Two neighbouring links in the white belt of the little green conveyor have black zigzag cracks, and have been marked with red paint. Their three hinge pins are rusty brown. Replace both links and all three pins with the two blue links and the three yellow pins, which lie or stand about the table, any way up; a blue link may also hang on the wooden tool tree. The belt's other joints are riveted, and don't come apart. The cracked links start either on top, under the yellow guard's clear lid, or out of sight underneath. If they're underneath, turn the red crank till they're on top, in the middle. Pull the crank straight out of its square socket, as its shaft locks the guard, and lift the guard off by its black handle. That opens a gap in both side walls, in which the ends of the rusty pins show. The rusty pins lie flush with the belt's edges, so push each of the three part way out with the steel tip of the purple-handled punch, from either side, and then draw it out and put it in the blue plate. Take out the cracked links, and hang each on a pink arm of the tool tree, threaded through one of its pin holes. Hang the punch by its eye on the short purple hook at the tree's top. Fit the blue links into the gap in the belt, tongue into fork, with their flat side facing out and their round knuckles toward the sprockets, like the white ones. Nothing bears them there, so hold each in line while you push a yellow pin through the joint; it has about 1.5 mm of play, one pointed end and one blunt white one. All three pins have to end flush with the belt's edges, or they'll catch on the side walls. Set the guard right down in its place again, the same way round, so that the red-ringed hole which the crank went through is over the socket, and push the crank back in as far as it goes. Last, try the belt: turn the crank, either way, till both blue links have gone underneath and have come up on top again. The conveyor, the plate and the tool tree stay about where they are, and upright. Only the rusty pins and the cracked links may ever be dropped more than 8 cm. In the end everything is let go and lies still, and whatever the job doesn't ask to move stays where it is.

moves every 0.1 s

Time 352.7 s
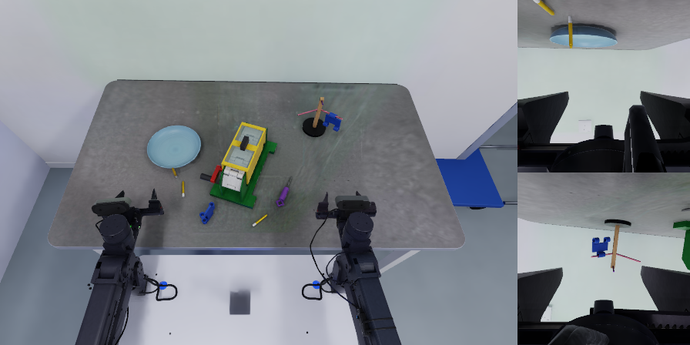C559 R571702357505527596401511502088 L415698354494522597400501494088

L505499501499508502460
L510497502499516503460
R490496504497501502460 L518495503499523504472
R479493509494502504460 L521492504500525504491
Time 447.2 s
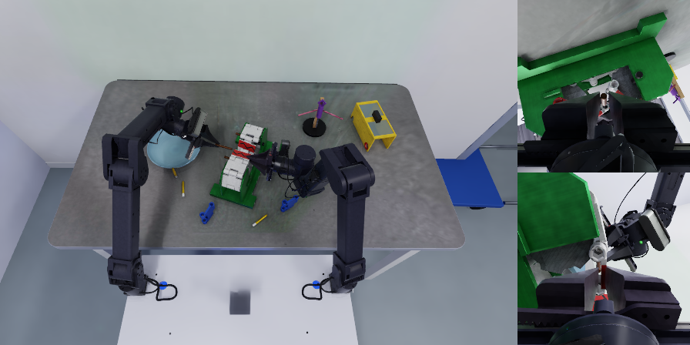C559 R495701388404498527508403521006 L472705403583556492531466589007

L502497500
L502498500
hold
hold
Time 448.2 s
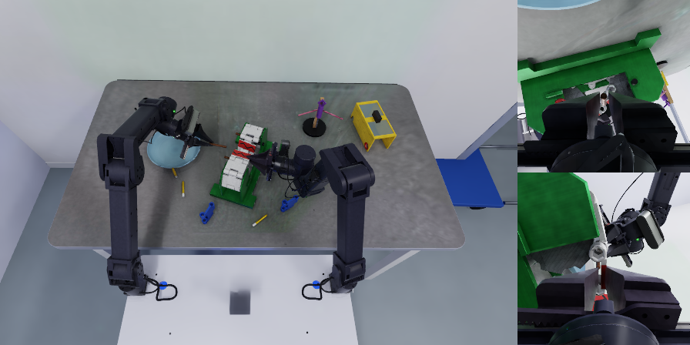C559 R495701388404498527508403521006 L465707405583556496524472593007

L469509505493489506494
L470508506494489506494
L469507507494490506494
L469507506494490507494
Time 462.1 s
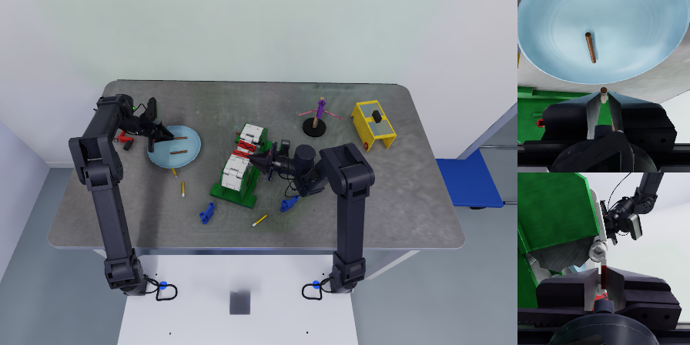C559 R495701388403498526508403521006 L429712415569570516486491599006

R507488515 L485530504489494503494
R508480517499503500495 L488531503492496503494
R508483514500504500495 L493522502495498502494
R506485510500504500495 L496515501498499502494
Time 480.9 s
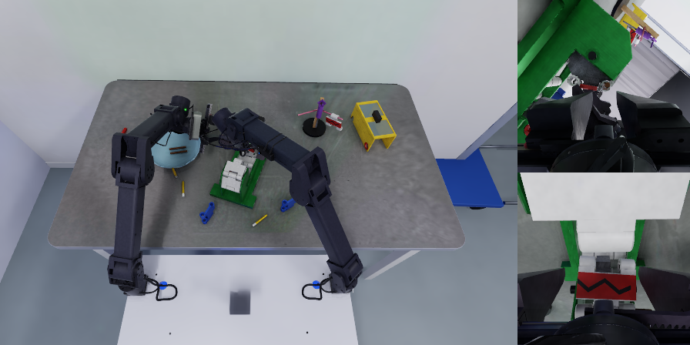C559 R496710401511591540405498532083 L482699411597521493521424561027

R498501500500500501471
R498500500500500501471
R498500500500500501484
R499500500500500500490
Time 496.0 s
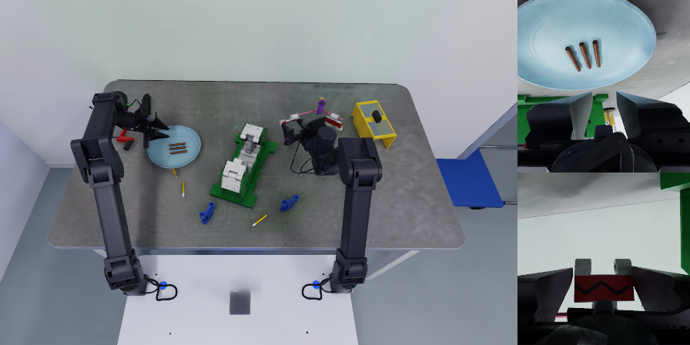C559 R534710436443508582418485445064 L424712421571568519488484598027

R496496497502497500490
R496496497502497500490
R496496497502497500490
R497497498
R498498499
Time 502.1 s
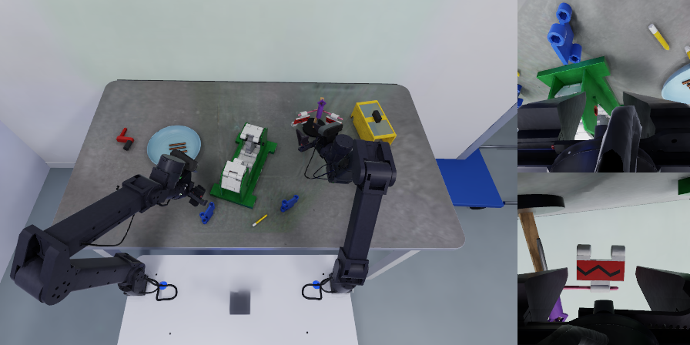C559 R549710430448508585415486449076 L459706360535581546420501560043

L503500477500488501500
L501502476501490501500
L499503476501491501500
L498500488502493500500
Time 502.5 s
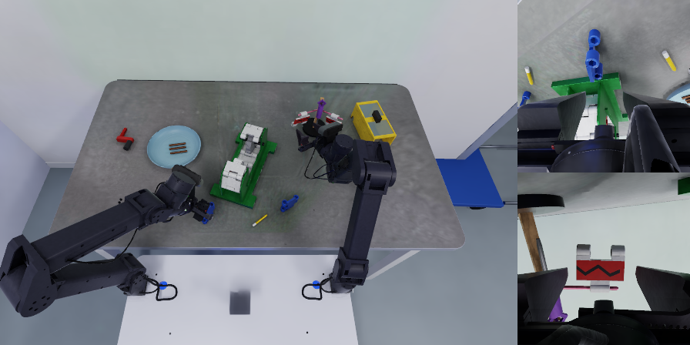C559 R549710430448508585415486449076 L461708349531583546415501553043

L496501491503494500500
L496502490503495500500
L497502488503495500500
L497498496503496500500
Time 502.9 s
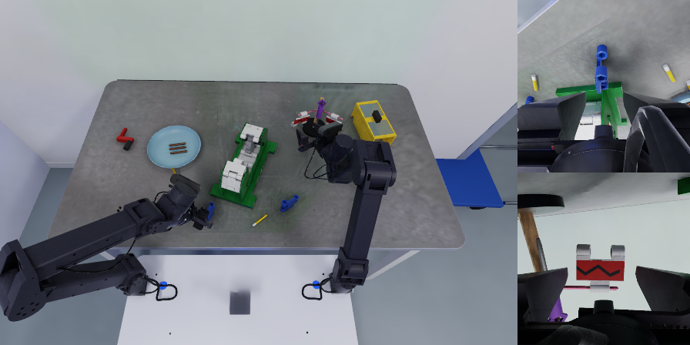C559 R549710430448508585415486449076 L461710343529584547414501551043

L497498498503496500500
L497499497504497499500
L497500497504497499500
L497499498504497500500
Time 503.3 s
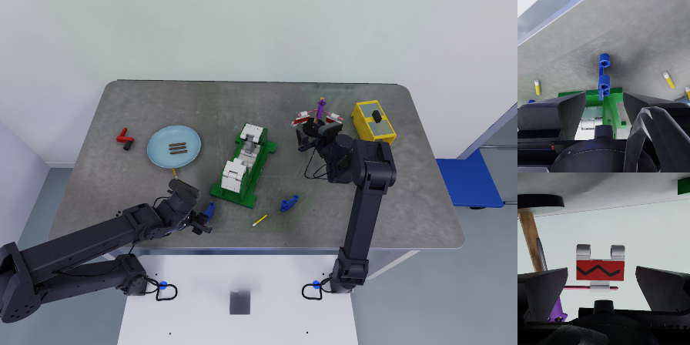C559 R549710430448508585415486449076 L460711340528584547413501550043

L497498499504497500500
L497498499503497500500
L497498499503497499500
L498497501504498499500
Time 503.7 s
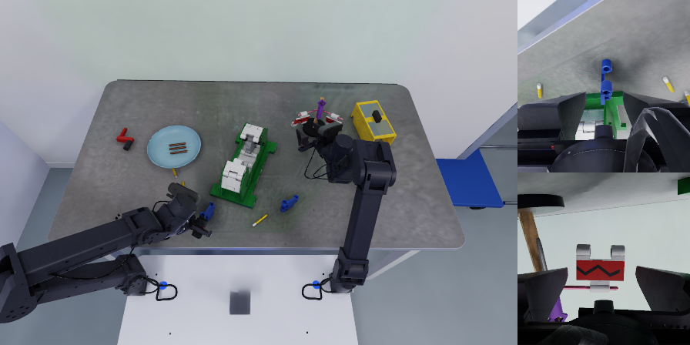C559 R549710430448508585415486449076 L460712338528584547413502549043

L498496503504498500500
L499495505504498500500
L499495506504498499500
L499495506504498499500
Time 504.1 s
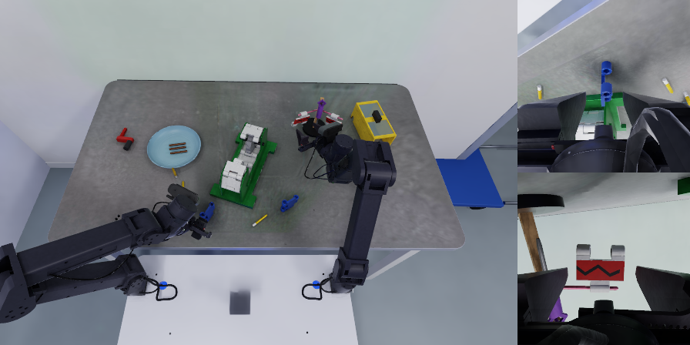C559 R549710430448508585415486449076 L459712338528584547413501549043

L499495506504498499500
L500496505503498499500
L500498503
hold
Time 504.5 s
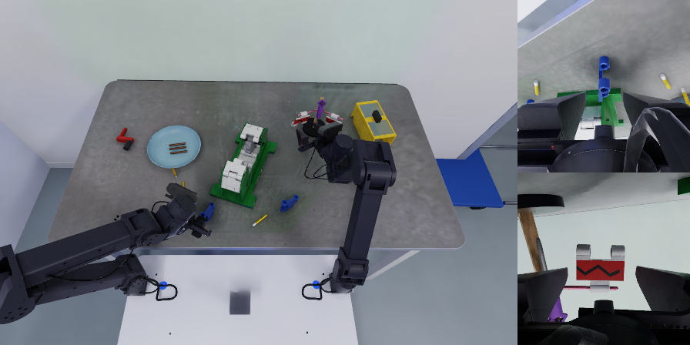C559 R549710430448508585415486449076 L459712339527582550412500547043

hold
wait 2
L502506503
L504511506
L505514508
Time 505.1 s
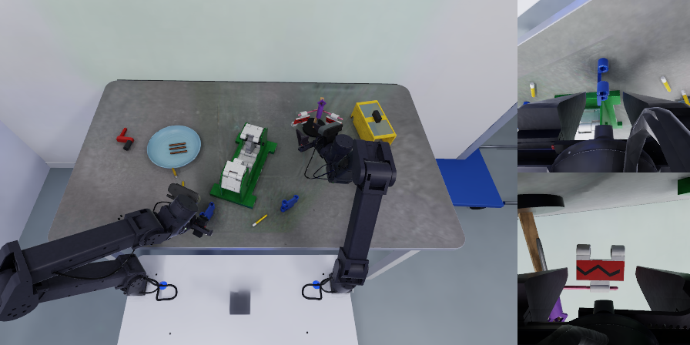C559 R549710430448508585415486449076 L460714340526582551411500546043

L506514509
L507514509
L508513509
L506507505
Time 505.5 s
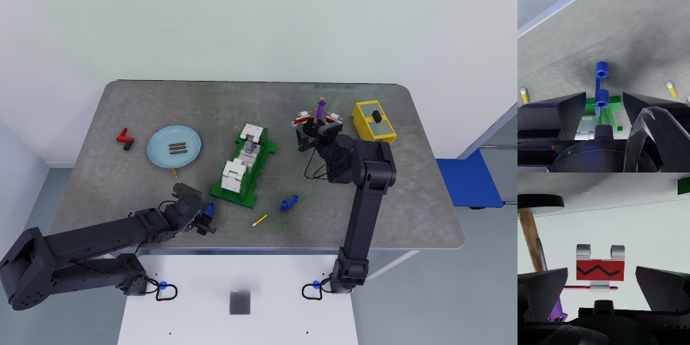C559 R549710430448508585415486449076 L461720344526582551411500546043

L503502501
L502500500500502500465
L501501499499502500465
L501500499499501500479
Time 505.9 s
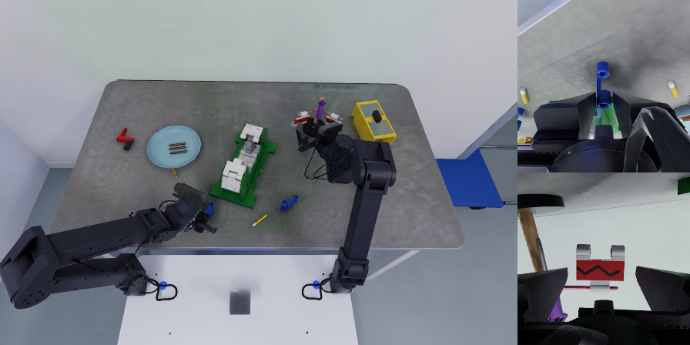C559 R549710430448508585415486449076 L462720344527582551412500547018

L502500499499501500492
L501500499500501500492
L501500499500501500492
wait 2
L500493499
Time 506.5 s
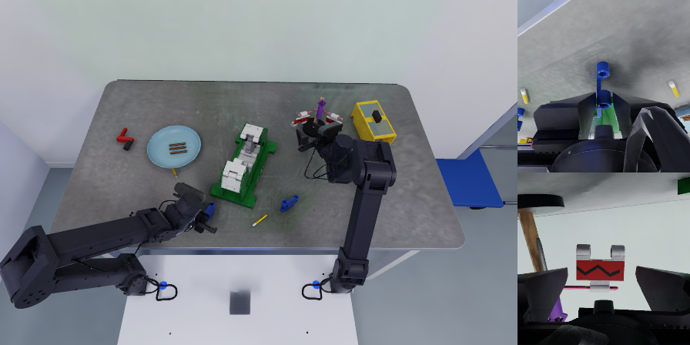C559 R549710430448508585415486449076 L462720344527582550412500547018

L500485499
L500480500
L499480500
L498489500
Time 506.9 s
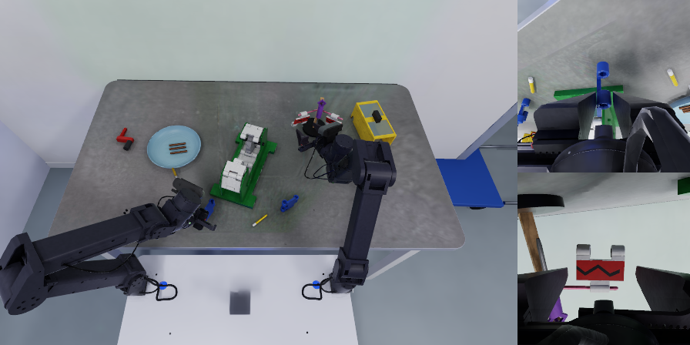C559 R549710430448508585415486449076 L462713344528582550412501548017

L498497500
hold
hold
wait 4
L497485502497499493490
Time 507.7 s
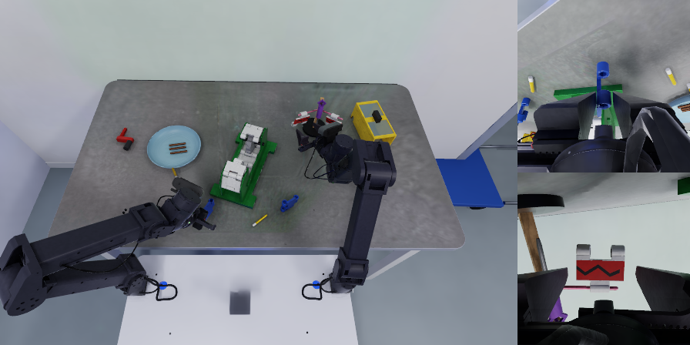C559 R549710430448508585415486449076 L462712344528582550412501547017

L495472502494499485490
R490490493494496505460 L498467503493500480490
R480480486489493510460 L501470502492502480490
R473474482487490514462 L503473505492502480490
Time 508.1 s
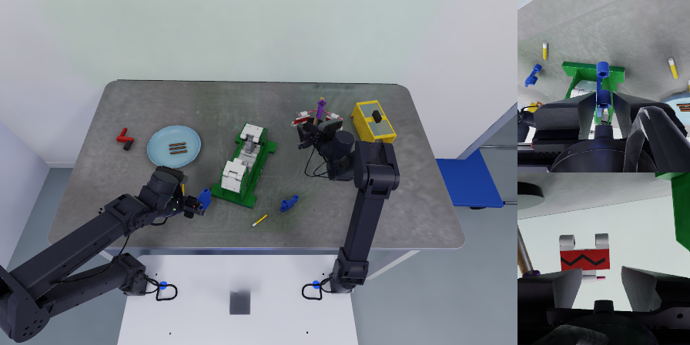C559 R544704427442510581419477445038 L460700347545577545413526543017

R473478480485490515481 L506473508492502480490
R474480480483490515492 L509475511492503479490
R474478480484491515500 L511475514493503479490
R474479481484491515500 L513476517494502478490
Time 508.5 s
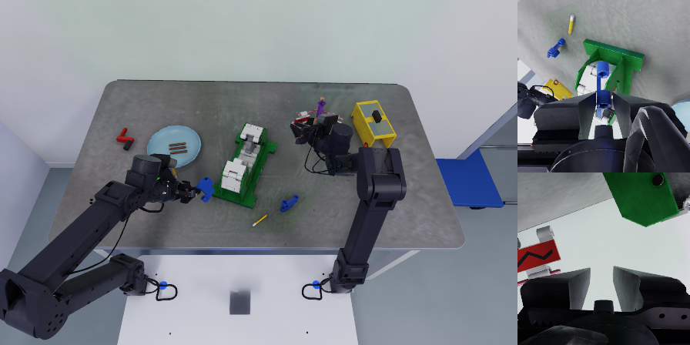C559 R534694419431512571433453442024 L461691353564567538423551538017

R475479481485491515500 L514475520494501478490
R477482483486491514500 L514475521494501478490
R479482484487492513500 L514475521494501478490
R479484484487492512500 L514476521494501478490
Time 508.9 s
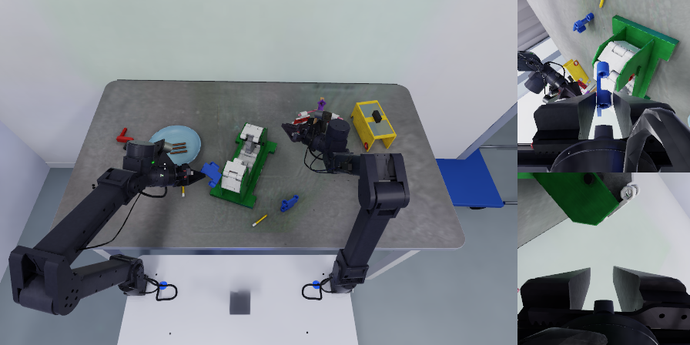C559 R525687412421511561449434445024 L465684361579551534439573531017

R478483484487492512500 L513477522494501479490
R478485484487492513500 L514479523495501480490
R478485484486492513500 L514480524495501480490
R477486484486492514500 L515482524496501481490
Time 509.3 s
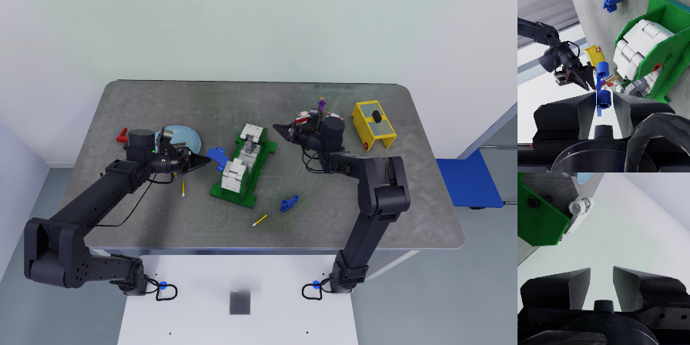C559 R516681405414507550466419453024 L470679371589534532458588524017

R477486483487491514500 L514483525496501482490
R477486483487491514500 L515485525496501483490
R477486483487491514500 L516486524497501484490
R486491490492495509500 L511490513499501490490
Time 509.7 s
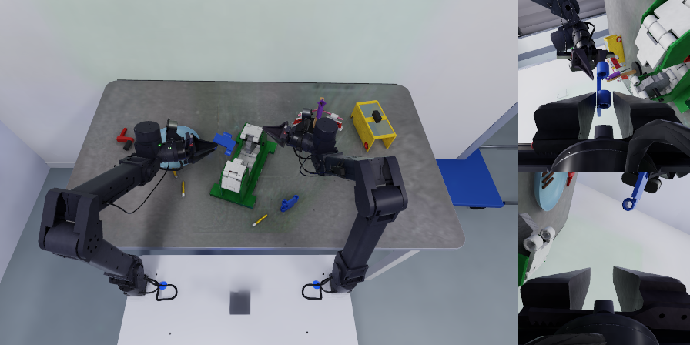C559 R508677399408500540485408464024 L475676381593518532475595518017

R488493491492495508500 L510491512499501492490
R487493491492495508500 L510494514499502492490
R485493489492494508500 L510496514499502492490
R491495494495497505500 L507496507500502495490
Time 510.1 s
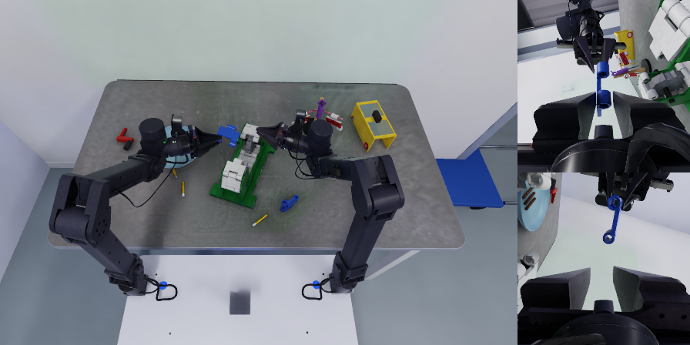C559 R503674395406495534495404472024 L478674387594510532484597516017

R494496496496498505500 L506496504500502495490
R494496496496498505500 L506497505500501496490
R493496495496498504500 L506498506500501496490
R494495496496498504500 L505498506500501496490
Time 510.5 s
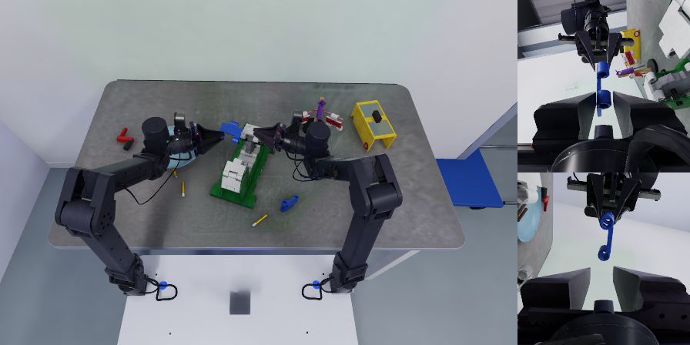C559 R500673393405492532501403477024 L480674389595506531489598515017

R494496497496498504500 L505499506500501497490
R494496497497498504500 L505499505500501497490
R494497496497498504500 L505498505500501497490
R496498498498499502500 L503499504
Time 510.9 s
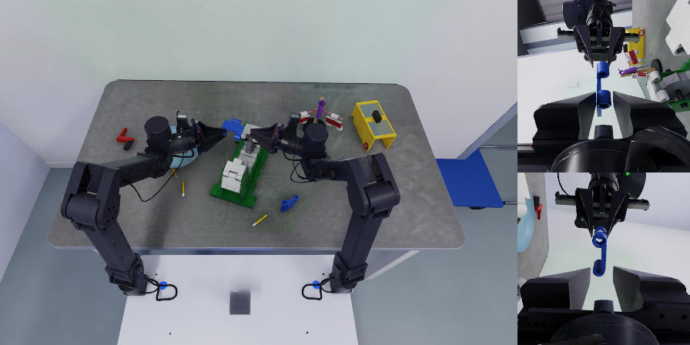C559 R498672391405489529506402481024 L481673392595503531493599513017

L502499501
hold
hold
hold
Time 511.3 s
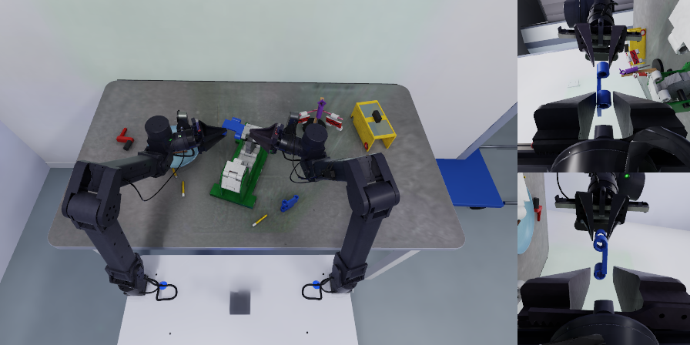C559 R498672391405489529506402482024 L481673392595502531493599513017

hold
hold
hold
R494499503
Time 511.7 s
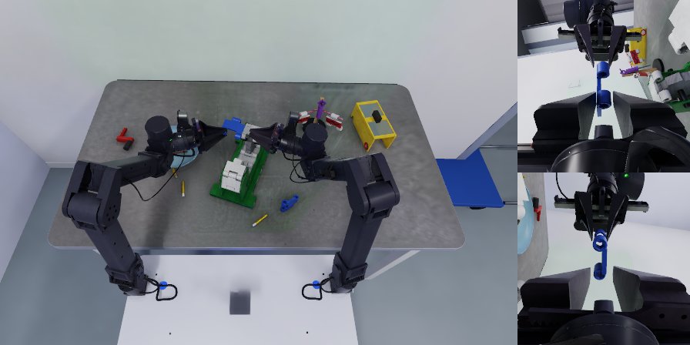C559 R497672391405489529506402482024 L481673392595502531493599514017

R488498504
R487499505499500500500
R493500504
R495500504
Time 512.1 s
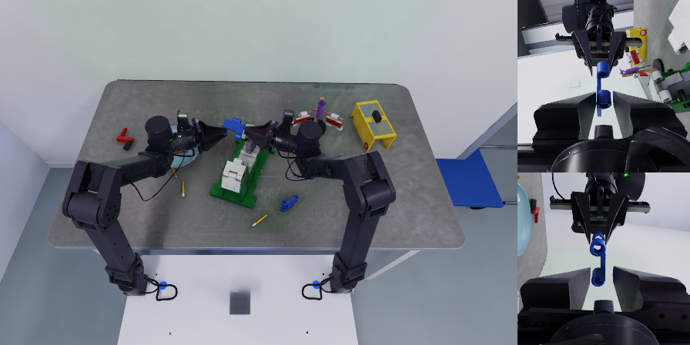C559 R493671392405489528506402482024 L481673392595502531493599514017

R494500504
R492500503499500499500
R493500503
R493500504
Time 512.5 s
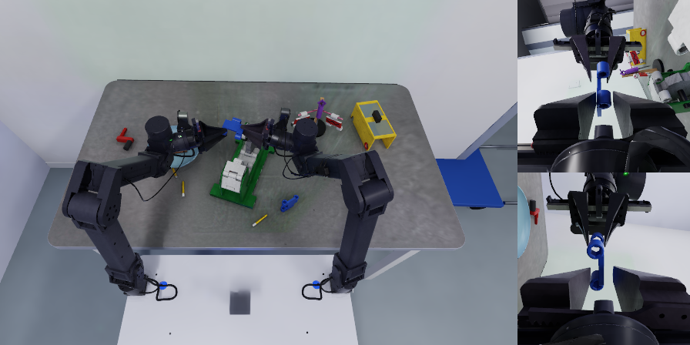C559 R491670393405490528506402484024 L481673392595502531493599514017

R494500504
R496501502
R499501501
R500501501500501500476
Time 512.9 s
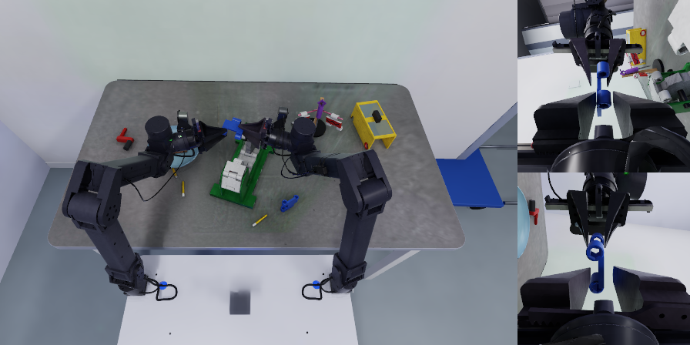C559 R489670394405490528506401484017 L481673392595502531493599514017

R500501501500501500476
R500501501500500500490
R500500501501500500495
R500500501501500500495
R500499500501500500495
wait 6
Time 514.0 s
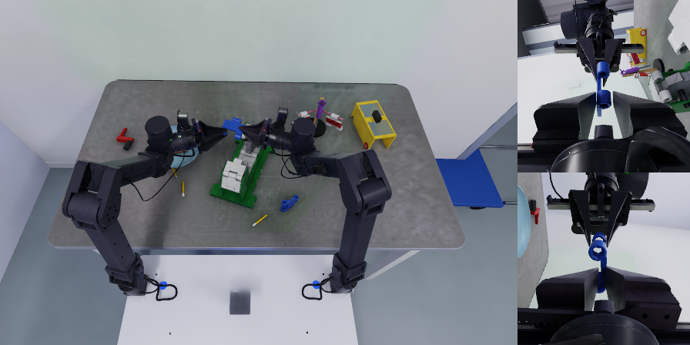C559 R489671394405490528506401484006 L481673392595502531493599514017

L500501500500500500527
L500501500500500500527
L500500500500500500518
hold
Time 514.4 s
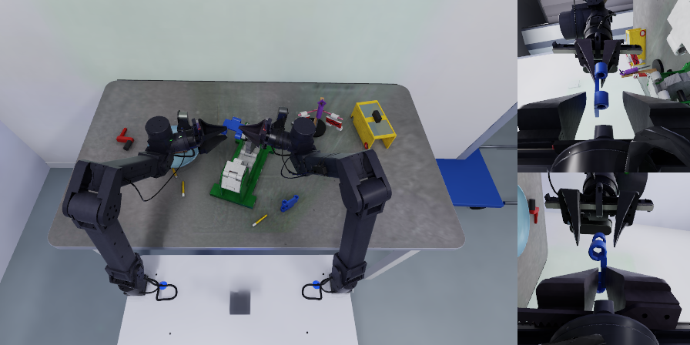C559 R489670394405490528506402483006 L481673392595502531493599514042

hold
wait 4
L488499497
L477499494
L471500491501499502500
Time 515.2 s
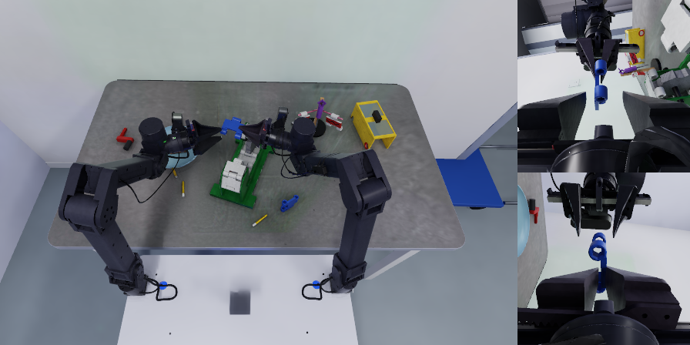C559 R489670394405490528506402483006 L476673390595502531493599514042

L472501489501498504500
L478505488501496511485
L482509488501494516485
L484514489502492519492
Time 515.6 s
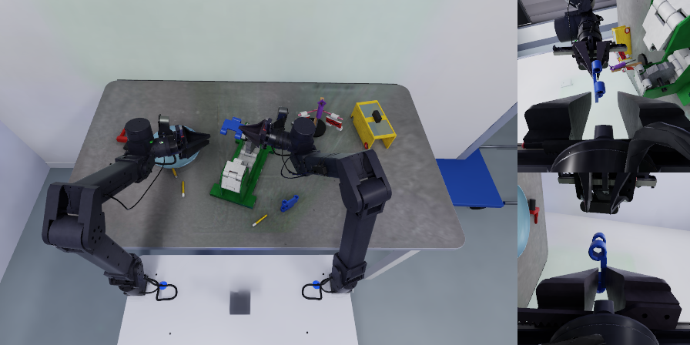C559 R489670394405490528506402483006 L468674385592515536479597515029

L484517491502491521500
L484520491502491521500
L484521490502491521500
L485524489502491521500
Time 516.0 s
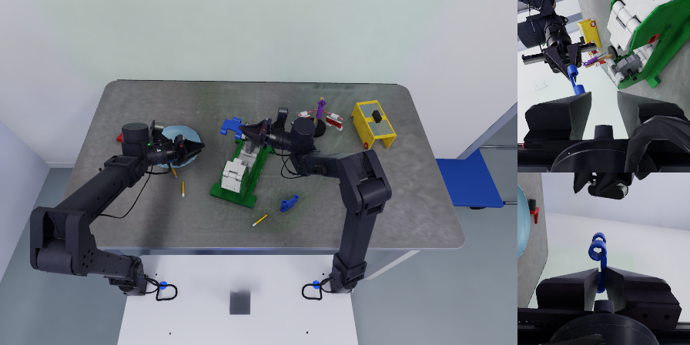C559 R489670394405490528506402483006 L463680381581536546453587514029

L485527489502491521500
L484528490503491521500
L483527490503491521500
L483525490503491521500
